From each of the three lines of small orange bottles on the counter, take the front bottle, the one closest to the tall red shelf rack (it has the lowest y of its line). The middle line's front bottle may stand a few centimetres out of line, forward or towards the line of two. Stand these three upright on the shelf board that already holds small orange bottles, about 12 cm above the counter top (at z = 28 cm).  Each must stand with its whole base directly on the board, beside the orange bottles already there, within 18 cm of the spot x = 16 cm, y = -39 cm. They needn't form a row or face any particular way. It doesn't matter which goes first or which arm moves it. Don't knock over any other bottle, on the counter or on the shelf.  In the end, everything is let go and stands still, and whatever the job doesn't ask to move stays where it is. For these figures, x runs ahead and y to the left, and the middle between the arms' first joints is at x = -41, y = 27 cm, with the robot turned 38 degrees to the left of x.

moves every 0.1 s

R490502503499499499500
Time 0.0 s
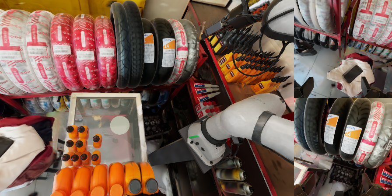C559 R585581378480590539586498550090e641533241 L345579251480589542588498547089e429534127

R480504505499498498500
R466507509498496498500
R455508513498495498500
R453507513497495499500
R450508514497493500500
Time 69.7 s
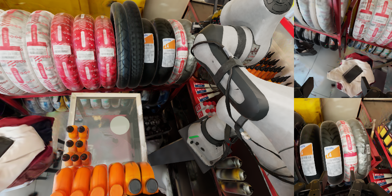C559 R577586388506573568599490503047e594549227 L345579251480589542588498547089e429534127

R462513504495481505500e525462518
R460512503496480504500
R469510504497484504500
R463511501496482505500
R459513499496480505500
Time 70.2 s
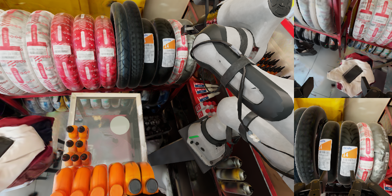C559 R564587386490573567596489526047e603543229 L345579251480589542588498547089e429534127

R467512500496484505500
R464515497495482505500
R462516495495480505500
R469515497495484505500e519466528
R466516494495483504500e521466531
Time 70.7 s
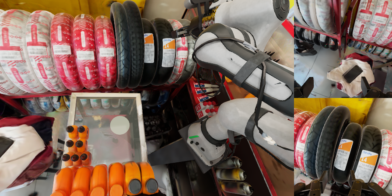C559 R551589382473574562586490550047e614535233 L345579251480589542588498547089e429534127

R464517491496482503500
R470515494496486503500
R467516490496484504500
R465518488496482504500
R470517491496485504500
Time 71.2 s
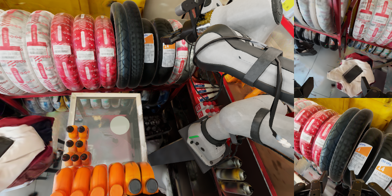C559 R539592375459574554572490569047e622530239 L345579251480589542588498547089e429534127

R469520487495484503500
R468521485495483502500e512469542
R472520488495485502500e506472538
R470520486496485502500
R468520484496484502500
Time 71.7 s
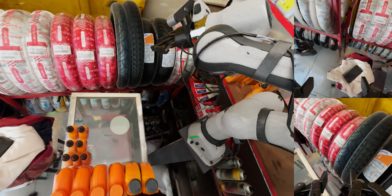C559 R529596366447574542553490584047e630524247 L345579251480589542588498547089e429534127

R470518485496486502500
R468519483495485502500
R467520481495485501500
R469519484495486501500
R467520482495486501500
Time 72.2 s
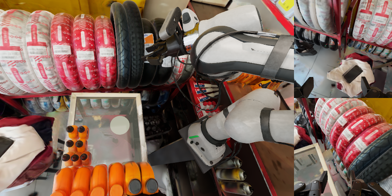C559 R519601354439574528531491595047e635519257 L345579251480589542588498547089e429534127

R466521481495485500500
R468521482496486500500
R467522481496486500500
R467523480496486500500
R468523481496487499500
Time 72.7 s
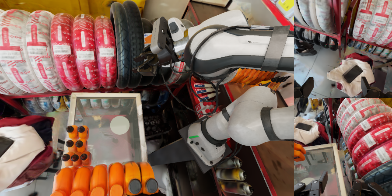C559 R509605341434574512507491599047e635514267 L345579251480589542588498547089e429534127

R468525480496486499500
R467526478496486499500
R468527478495486499500
R468528477495486499500
R468529476495486499500
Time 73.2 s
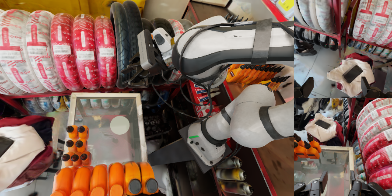C559 R500611328433574497484490598047e630510276 L345579251480589542588498547089e429534127

R469529477495486499500
R469531476495486500500
R468532475495486500500
R469532476495486500500
R469534476495486500500
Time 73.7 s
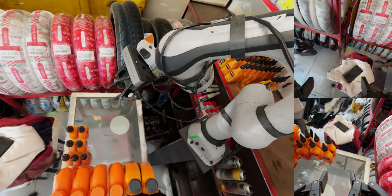C559 R492617314435573480460489591047e621508283 L345579251480589542588498547089e429534127

R468535475495486500500
R470535478495488500500
R470536480495489499500
R472535483495491499500
R474534486495493499500
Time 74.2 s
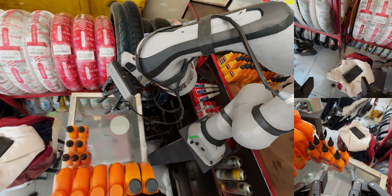C559 R485624302439571466442489581047e610507290 L345579251480589542588498547089e429534127

R479528493495497499500
R481527496495498499500
R483525498495499499500
R484525499496499499500
R485524500496500498500
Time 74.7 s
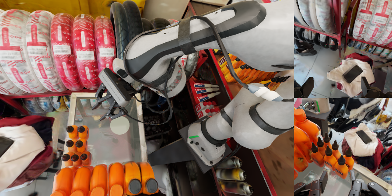C559 R481628297441570460435489575047e603507293 L345579251480589542588498547089e429534127

R486524500496501498500
R488522503495502498500
R488522504495503498500
R488522504495503498500
R487523504496502498500
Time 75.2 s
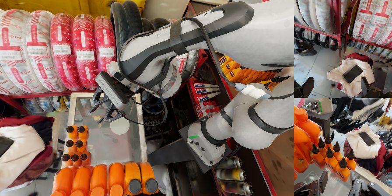C559 R479630295442570458433489573047e599508295 L345579251480589542588498547089e429534127

R488523504496502498500
R489522506496503497500
R491520507496504497500
R492519508496505497500
R493518508496505497500
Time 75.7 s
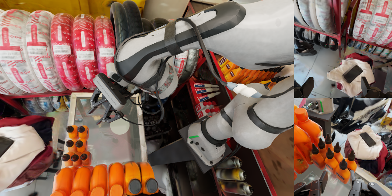C559 R478631294442569456432489573047e597509296 L345579251480589542588498547089e429534127

R493518508496505497500
R494517508497504497500
R496516509498503498500
R498513508499502498500
R500508506
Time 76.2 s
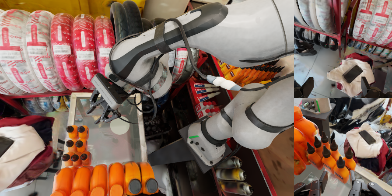C559 R476635296443569456434493575047e593510299 L345579251480589542588498547089e429534127

R501503502
R502498500
R502496499
R502496498
R503496498
R503497498
R503497498
R503497498
R503497498
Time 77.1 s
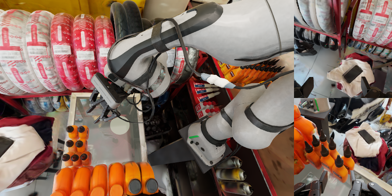C559 R475636297442569456434493575047e592510300 L345579251480589542588498547089e429534127

R504498498
R504500498
R505501498
R504502499
R503501499
